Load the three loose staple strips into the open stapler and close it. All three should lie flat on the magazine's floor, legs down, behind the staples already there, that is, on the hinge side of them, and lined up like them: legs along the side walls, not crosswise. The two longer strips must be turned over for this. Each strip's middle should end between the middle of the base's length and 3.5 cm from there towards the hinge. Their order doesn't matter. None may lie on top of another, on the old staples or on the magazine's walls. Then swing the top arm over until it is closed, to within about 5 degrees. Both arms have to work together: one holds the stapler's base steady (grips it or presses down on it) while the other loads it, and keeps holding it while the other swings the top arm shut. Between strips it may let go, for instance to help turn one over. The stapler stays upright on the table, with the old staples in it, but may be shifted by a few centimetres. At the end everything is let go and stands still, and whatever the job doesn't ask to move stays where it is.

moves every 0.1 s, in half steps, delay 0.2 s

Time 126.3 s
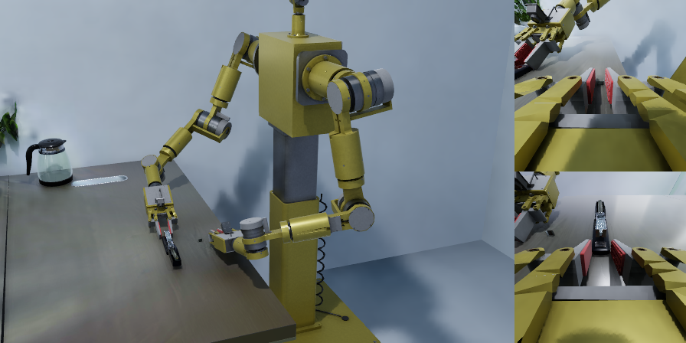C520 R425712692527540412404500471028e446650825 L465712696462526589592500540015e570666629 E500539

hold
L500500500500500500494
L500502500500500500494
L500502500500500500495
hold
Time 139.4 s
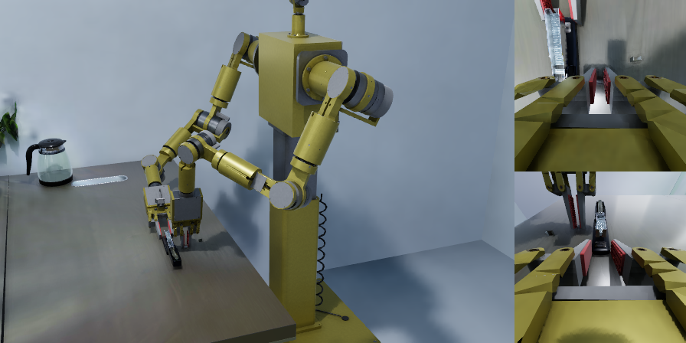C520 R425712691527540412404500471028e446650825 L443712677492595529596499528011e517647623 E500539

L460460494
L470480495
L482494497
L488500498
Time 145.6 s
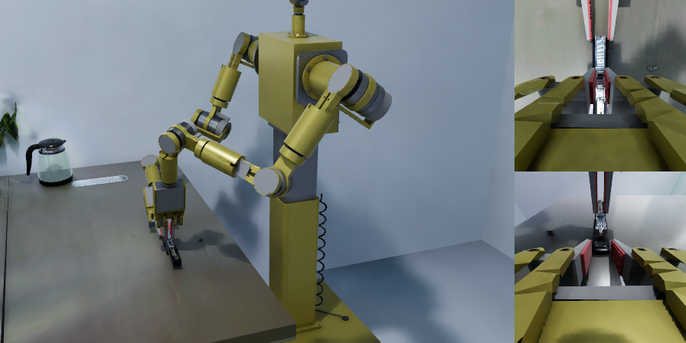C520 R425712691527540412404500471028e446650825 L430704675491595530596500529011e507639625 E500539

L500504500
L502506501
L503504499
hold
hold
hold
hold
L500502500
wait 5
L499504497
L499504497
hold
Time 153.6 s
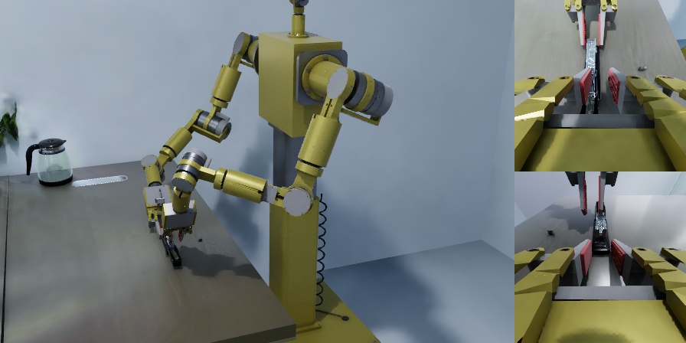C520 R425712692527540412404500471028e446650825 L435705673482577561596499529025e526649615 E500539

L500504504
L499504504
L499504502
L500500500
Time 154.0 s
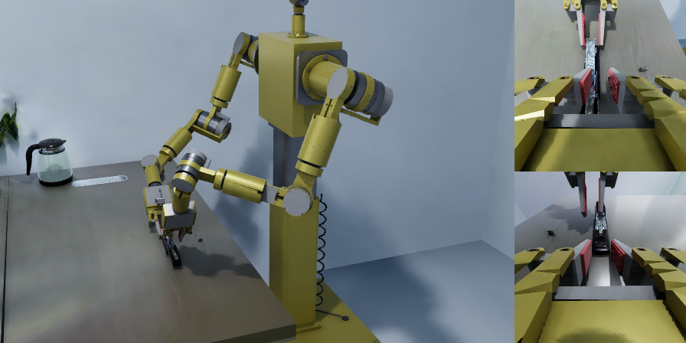C520 R425712692527540412404500471028e446650825 L435706674482577562596499529025e526650616 E500539

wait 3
L499502502
L500502504
L500500500
L500500500
hold
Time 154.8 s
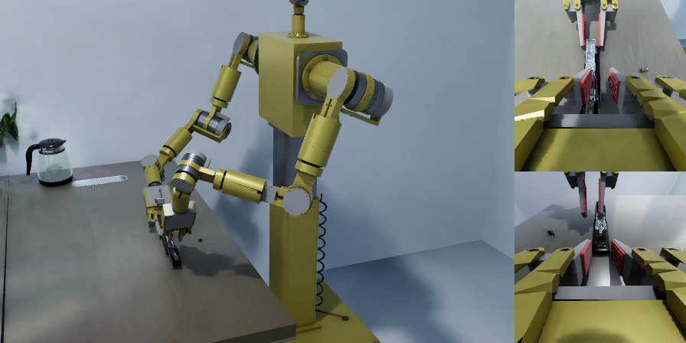C520 R425712692527540412404500471028e446650825 L435706674482577562596500529025e525650616 E500539

hold
L499500502
hold
L499500504
L499500504
L499500504
L499500504
L500500506
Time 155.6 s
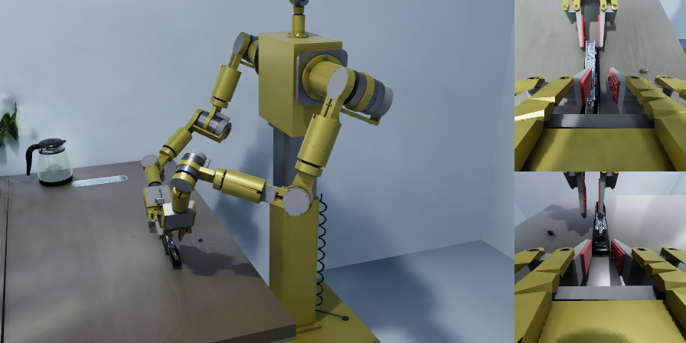C520 R425712692527540412404500471028e446650825 L435706675482577562596500528025e525650616 E500539

L500500506
hold
L500500500
hold
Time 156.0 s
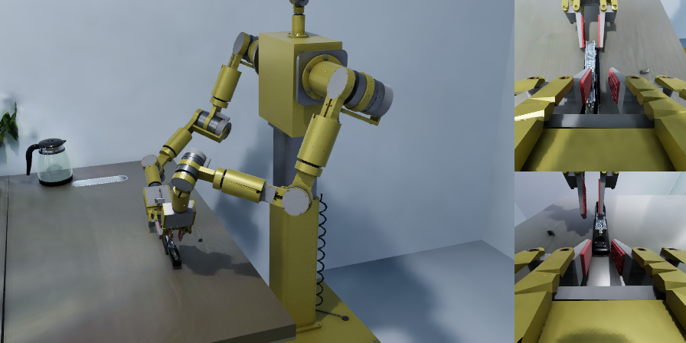C520 R425712692527540412404500471028e446650825 L434706675482577561596500528025e525650617 E500539

hold
hold
L499500502
L499500504
L499500504
L500500500
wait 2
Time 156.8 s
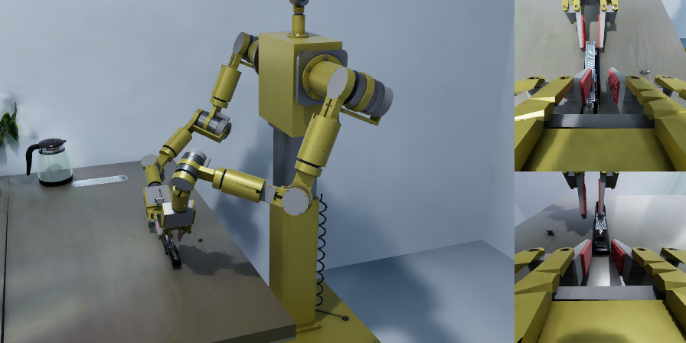C520 R425712692527540412404500471028e446650825 L434706675482577561596500528025e525650617 E500539

L501500498
L501498496
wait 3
L511482500
L519460501
L521474506508500503500
L524496511513498505500
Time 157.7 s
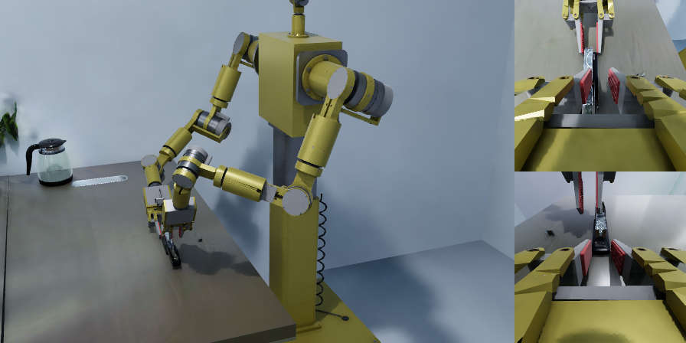C520 R425712692527540412404500471028e446650825 L435704676482577562596500528025e525650617 E500539

L527506512515498506500
L517504506509500503500
L516506504516498504500
L520506510527496508500
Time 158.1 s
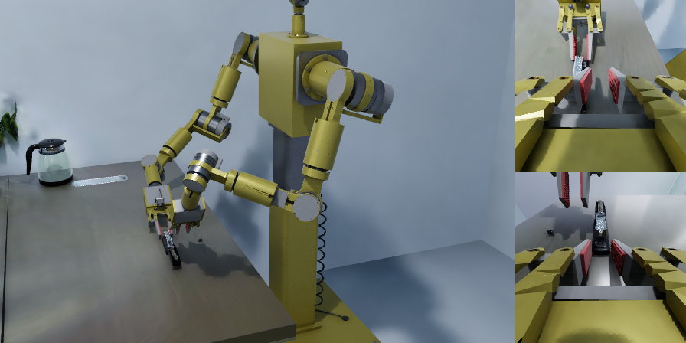C520 R425712692527540412404500471028e446650825 L441701679480571568596500529025e533654616 E500539

L518510504518496504500
L516510504516496504500
L518508509523498508500
L519510507519498505500
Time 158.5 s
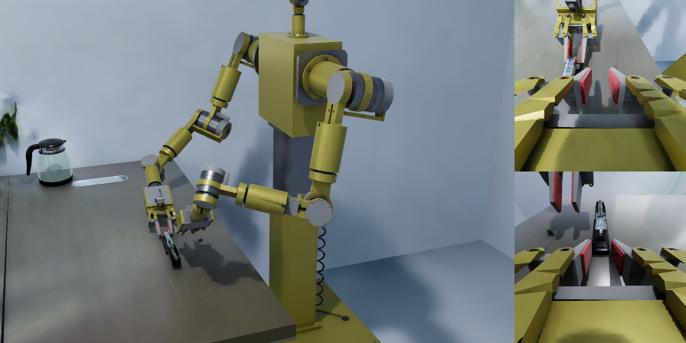C520 R425712692527540412404500471028e446650825 L444702681475559577595500531025e541658617 E500539

L516506504518496504500
L515506506519496505500
L517508506518498504500
L511504504512498502500
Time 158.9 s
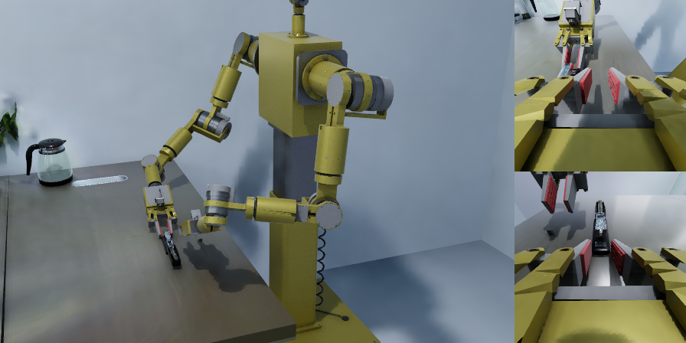C520 R425712692527540412404500471028e446650825 L446702682471547583595501532025e546660619 E500539

L509504503512498502500
L509506503513498505500
L509506503513498505500
L509504503513498505500
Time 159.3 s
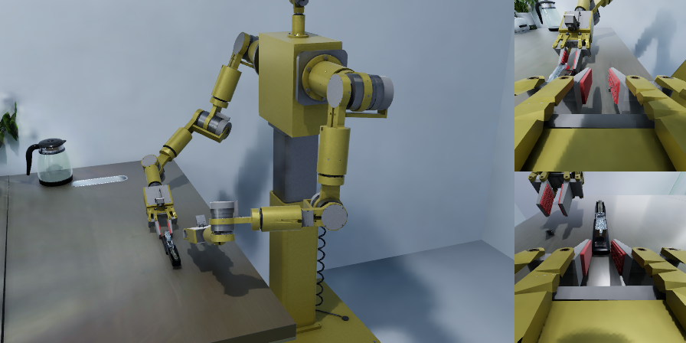C520 R425712692527540412404500471028e446650825 L449704683468536588594500534025e550662621 E500539

L508504503512498502500
L506506502506500500500
L504506501
L504506501
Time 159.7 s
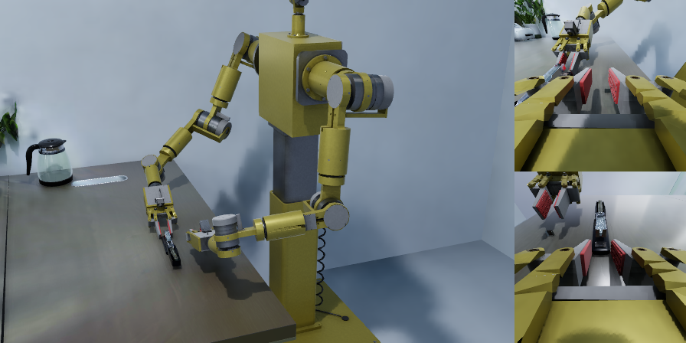C520 R425712692527540412404500471028e446650825 L451705683467528590594500535025e551662623 E500539

L504506501
L504506501
L504504501
L502504501
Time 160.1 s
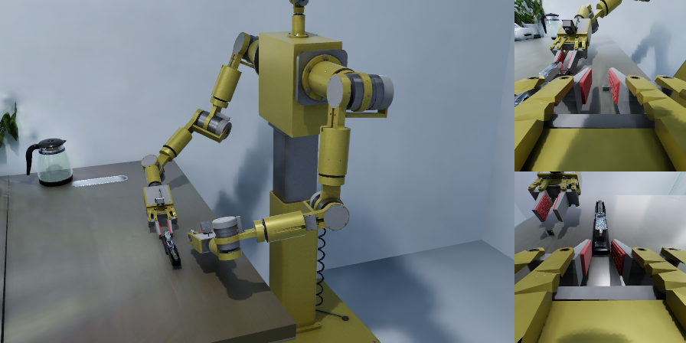C520 R425712692527540412404500471028e446650825 L452706684467527590594500534025e551662623 E500539

L502504501
L504504501
L504504501
L502504501
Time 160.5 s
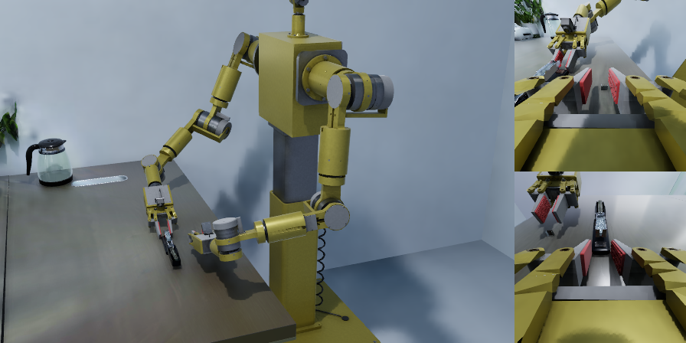C520 R425712692527540412404500471028e446650825 L453706684467527590594500534025e552663623 E500539

L502504501
L502504501
L504504500
L504504501
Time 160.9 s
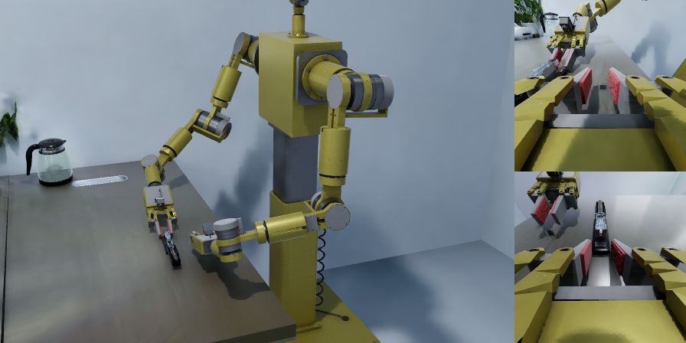C520 R425712692527540412404500471028e446650825 L453707684467527591594500534025e552663623 E500539

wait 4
L500502500
L499504502
L499504504
L500504504
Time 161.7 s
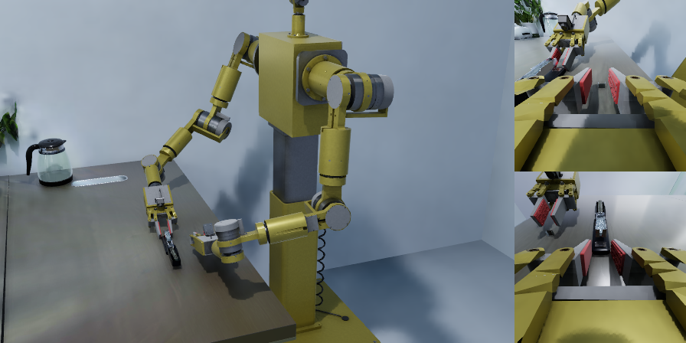C520 R425712692527540412404500471028e446650825 L454708685467527591594500534025e552663624 E500539

L500504504
L499504504
L499504502
L499502502
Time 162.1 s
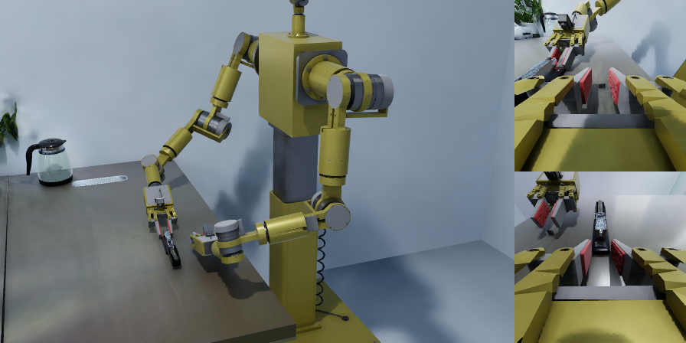C520 R425712692527540412404500471028e446650825 L453708685467527590594500535025e552663624 E500539

L500504504
L500504504
L501504503
L499504502
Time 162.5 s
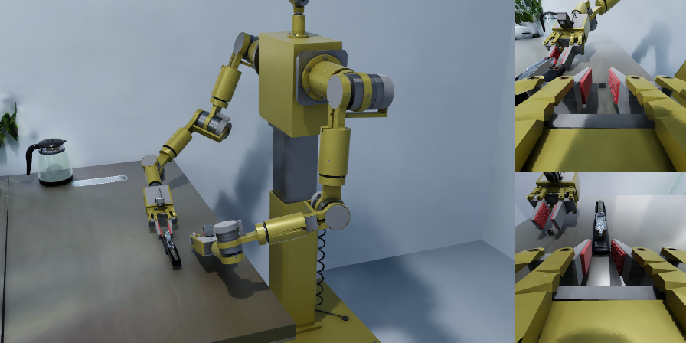C520 R425712692527540412404500471028e446650825 L453709686467527590594500535025e552663625 E500539

L499504504
L500504504
L500504504
hold
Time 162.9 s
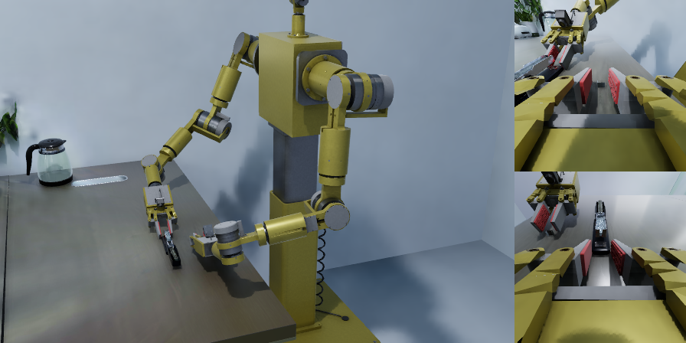C520 R425712692527540412404500471028e446650825 L453710686467527590594500535025e552663625 E500539

L500504500
L500504500
L500504500
L500506500
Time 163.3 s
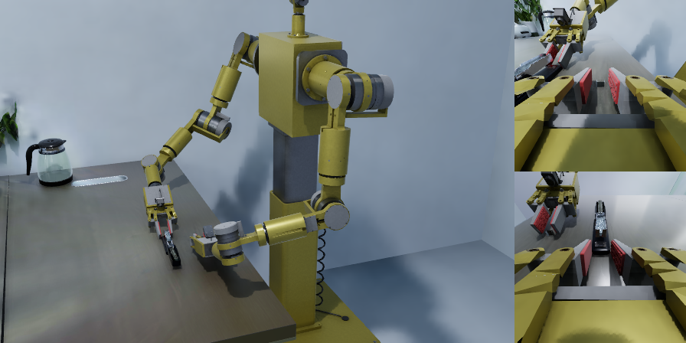C520 R425712692527540412404500471028e446650825 L453710687467527590594500535025e552663625 E500539

L500506500
hold
L500504500
L500506500
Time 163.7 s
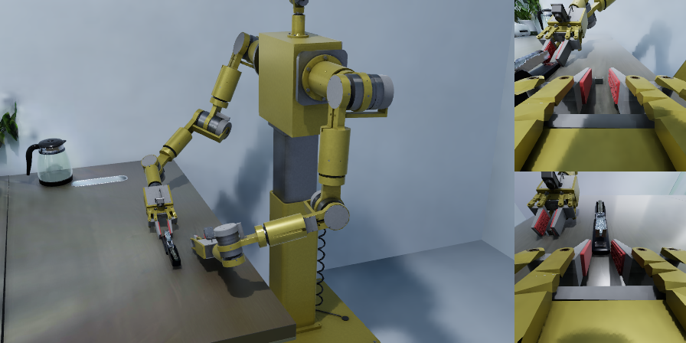C520 R425712692527540412404500471028e446650825 L454712687467527590594499535025e552663626 E500539

L500500500
L500500500
hold
hold
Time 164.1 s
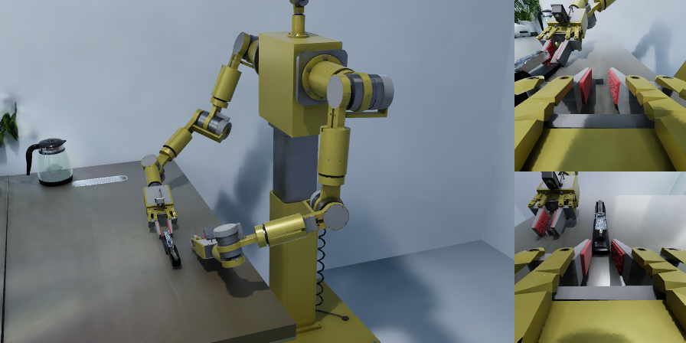C520 R425712692527540412404500471028e446650825 L454712687467527591594500534025e551663626 E500539

hold
L500500500500500500491
L500500500500500500491
L500500500500500500493
hold
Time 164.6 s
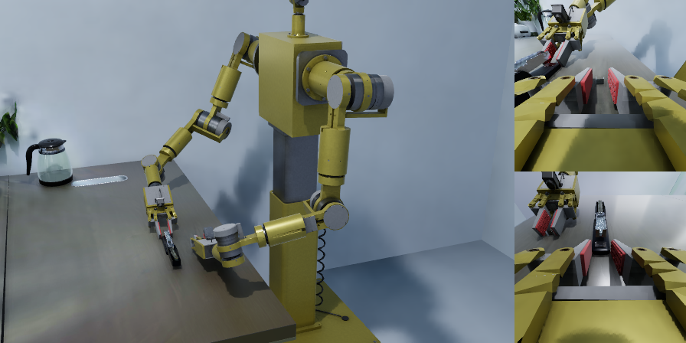C520 R425712692527540412404500471028e446650825 L453712687467527590594500534019e551663626 E500539

hold
hold
L500502500500500500494
L500502500500500500494
hold
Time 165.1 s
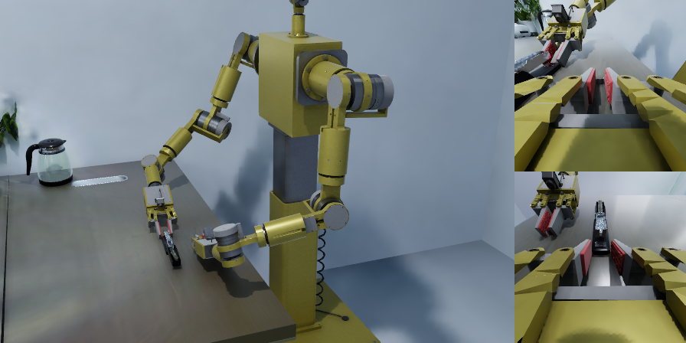C520 R425712692527540412404500471028e446650825 L453712687467527590594500534013e551663626 E500539

hold
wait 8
L497486497492500497500
L493470495485500494500
L489480494475502493500
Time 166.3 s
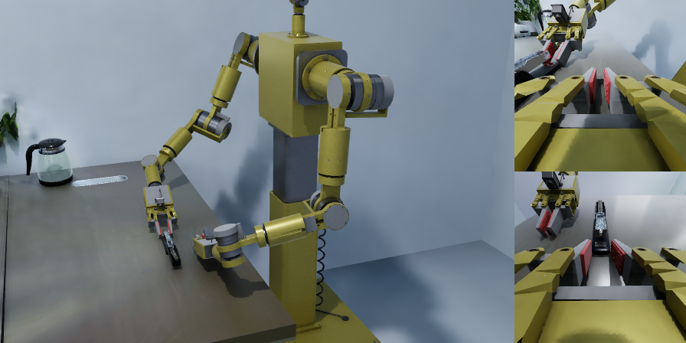C520 R425712692527540412404500471028e446650825 L453711687467528590594500535011e552663625 E500539

L488498491467504492500
L486500491465504491500
L485498490466504489500
L485498490465504491500
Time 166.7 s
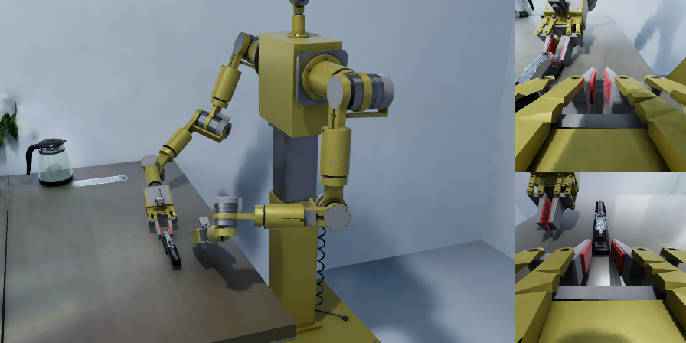C520 R425712692527540412404500471028e446650825 L451709686471547583594499534011e551663623 E500539

L485498490467502492500
L491498497481502495500
L491498497482502496500
L488500491477502494500
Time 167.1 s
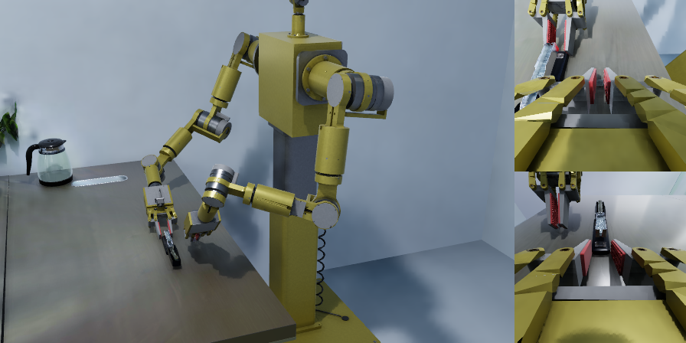C520 R425712692527540412404500471028e446650825 L449709683476568570595500532011e544660620 E500539

L488498493479502494500
L489498496481502495500
L491498497481502495500
L491498497483502494500
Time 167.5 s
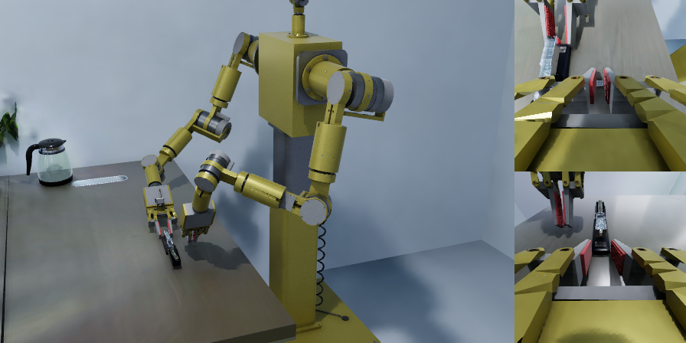C520 R425712692527540412404500471028e446650825 L447710681481579558595500531011e537658620 E500539

L492498497485502494500
L492498497486502497500
L492498497486502497500
L493498495489500496500
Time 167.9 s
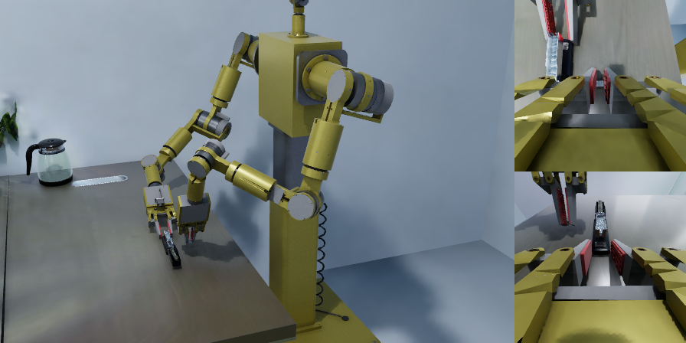C520 R425712692527540412404500471028e446650825 L445709681485586548595500530011e529655621 E500539

L494498498489500496500
L494500498491502497500
L494500498492502499500
L496500499494500500500
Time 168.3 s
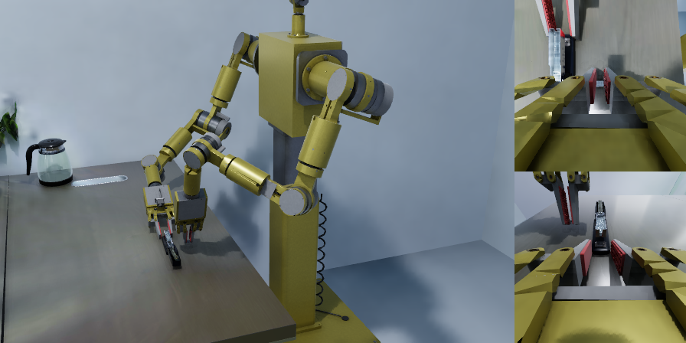C520 R425712692527540412404500471028e446650825 L444709680488591540596500529011e524652623 E500539

L498500499494500498500
L498502499
L498504499496500499500
L498506499494500498500
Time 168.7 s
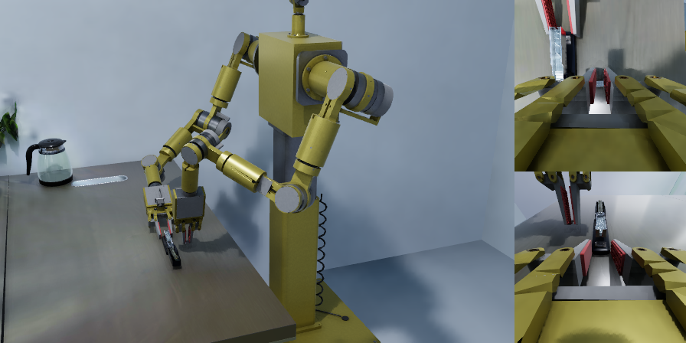C520 R425712692527540412404500471028e446650825 L444709679489593536596500529011e521651624 E500539

L498504499494502498500
L496502499494502498500
L496504499494500498500
L498504499494500498500
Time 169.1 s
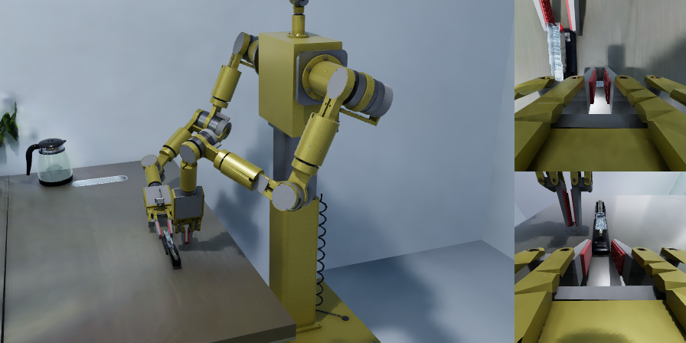C520 R425712692527540412404500471028e446650825 L443710679491594533596500528011e519650625 E500539

hold
hold
hold
hold
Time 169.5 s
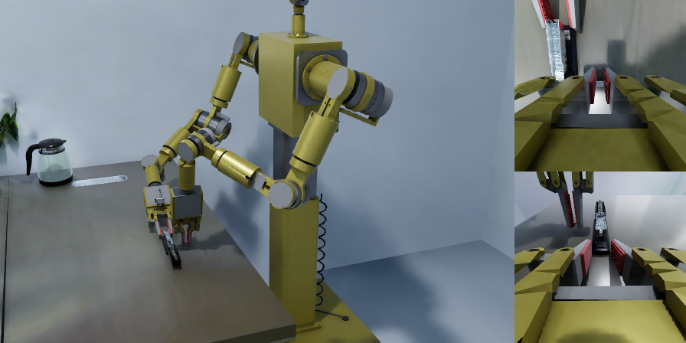C520 R425712692527540412404500471028e446650825 L443711679492595530596499528011e517649626 E500539

hold
L500502500
L500504500
L500506500
L500506500
L500506500
L500504500500500500511
L501504498500500500511
L501504498500500500513
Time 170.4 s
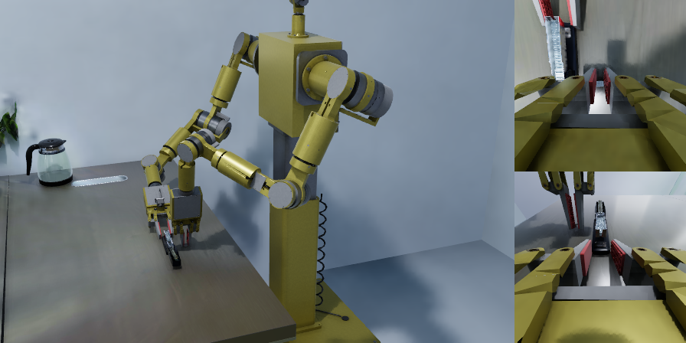C520 R425712692527540412404500471028e446650825 L442712678492595529596500529012e517649626 E500539

L500502500500500500507
hold
hold
L500504500
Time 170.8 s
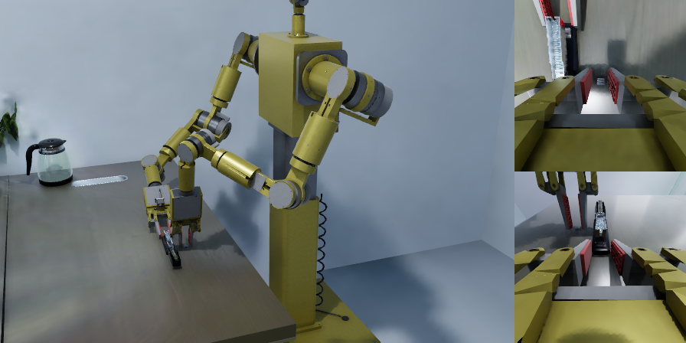C520 R425712692527540412404500471028e446650825 L442712678491595530596500529024e518649626 E500539

L500504500
L500504500
L500506500
L500506500
L500506500
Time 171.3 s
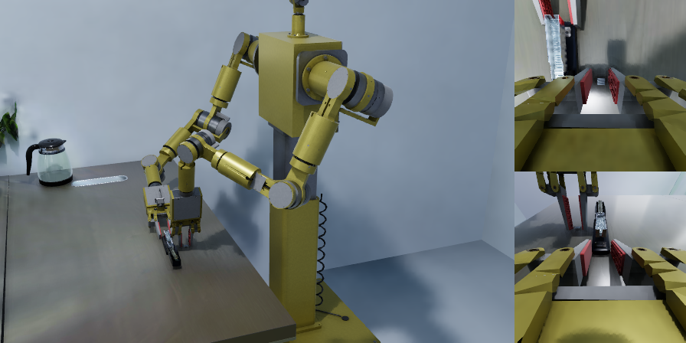C520 R425712692527540412404500471028e446650825 L442713678491595530596500529024e518649626 E500539

L500500500
L500500500
L500500500
L501498498
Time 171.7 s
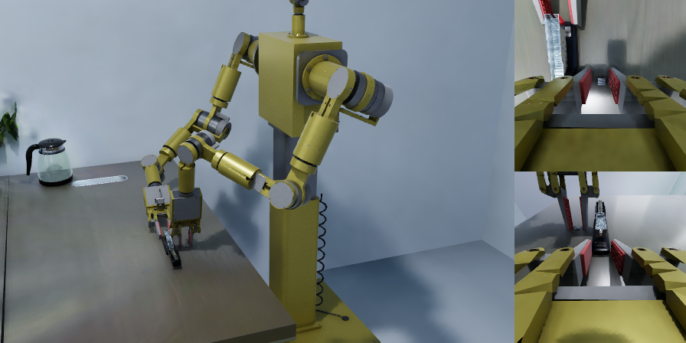C520 R425712691527540412404500471028e446650825 L442713678491595530596500529025e518649626 E500539

L501496498
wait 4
L499498502
L500498500500500500493
L500498500500500500493
L500500500500500500485
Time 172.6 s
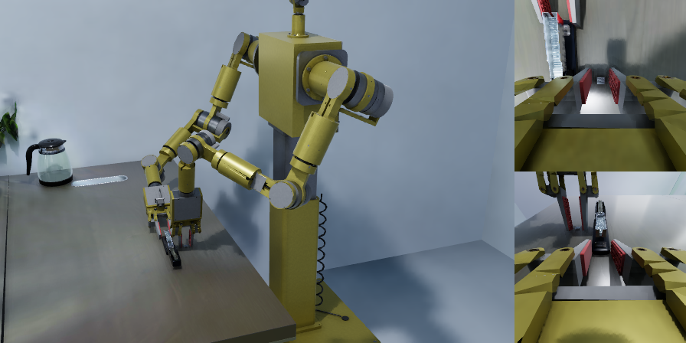C520 R425712691527540412404500471028e446650825 L442713678491595529596500529024e518649626 E500539

L500500500500500500491
L500500500500500500495
hold
hold
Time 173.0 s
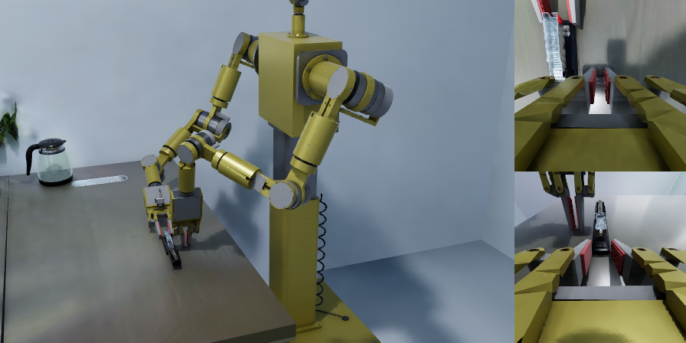C520 R425712691527540412404500471028e446650825 L443713678491595529596500529011e518649626 E500539

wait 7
L494476498
L491452497
L484446496
L481448495
L479470494
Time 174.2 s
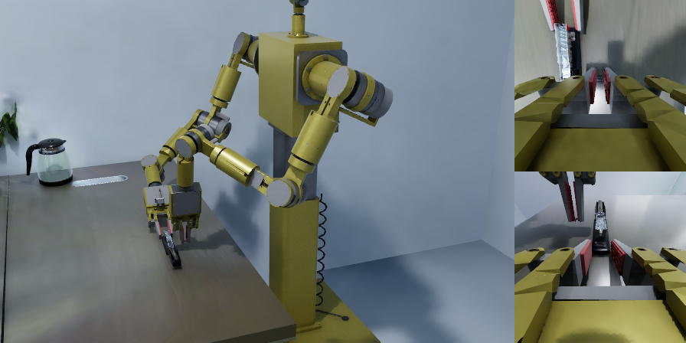C520 R425712691527540412404500471028e446650825 L442708677492595529596499528011e516647626 E500539

L481492495
L483498494
L484498496
L486498497
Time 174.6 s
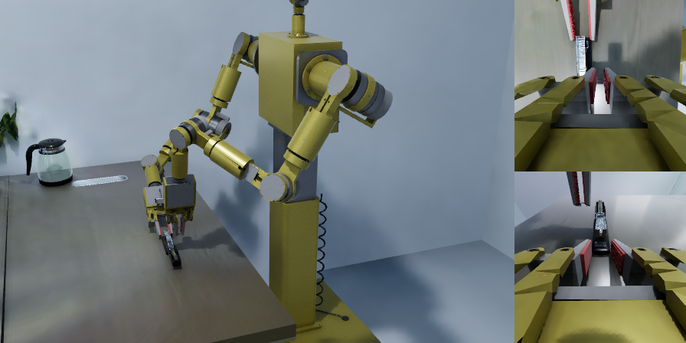C520 R425712691527540412404500471028e446650825 L438701676492595529596499529011e511643625 E500539

L491500497
L493500497
L490500498
L490500498
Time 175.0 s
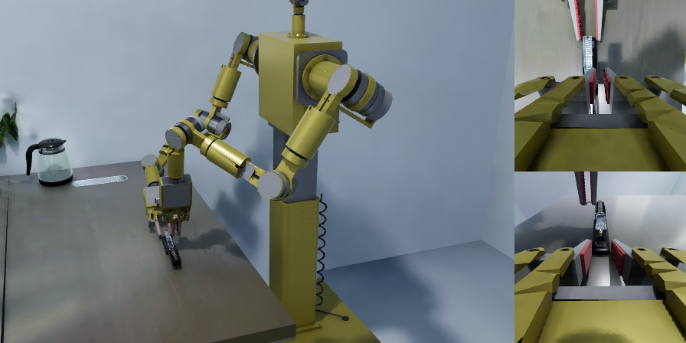C520 R425712692527540412404500471028e446650825 L435701675492595529596499529011e510642626 E500539

L493502497e493490489
L493502497e494490487
L493500495
L494500498
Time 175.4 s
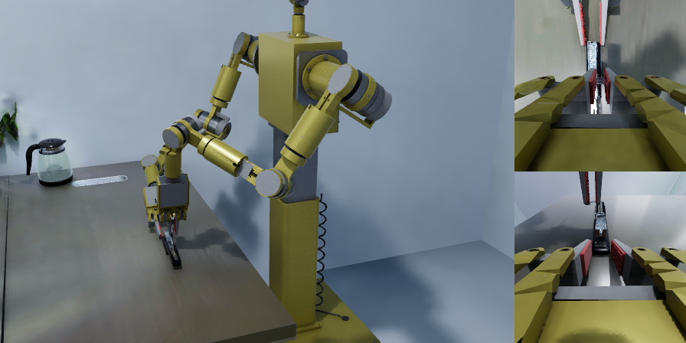C520 R425712692527540412404500471028e446650825 L433701676491595530596500528011e508640625 E500539

L494502498
L494502498
L496500499
L496500499
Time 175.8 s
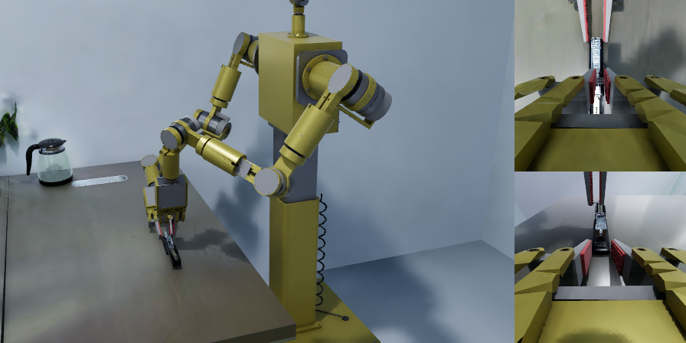C520 R425712692527540412404500471028e446650825 L432701675492595529596499529011e508639625 E500539

L496500499
L496500499
L496502499
L497504501
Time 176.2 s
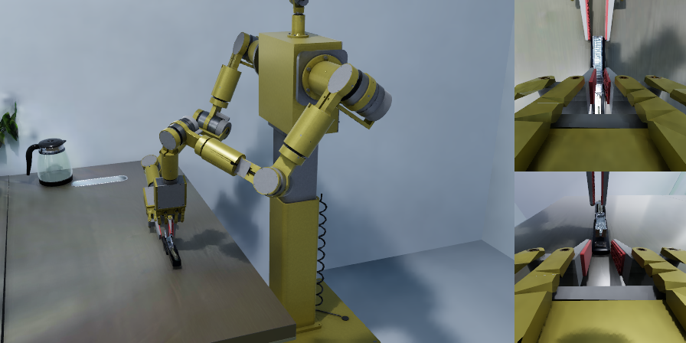C520 R425712692527540412404500471028e446650825 L431701674492595529596499529011e507639624 E500539

L498506499
L498506499e497494490
L498506499e497494490
L499502497
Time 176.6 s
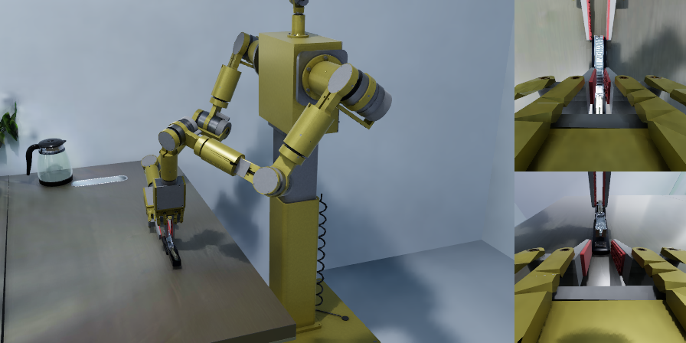C520 R425712692527540412404500471028e446650825 L431702675492595530596500529011e507638625 E500539

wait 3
L501502498
L501504496
L501506496
L500506496
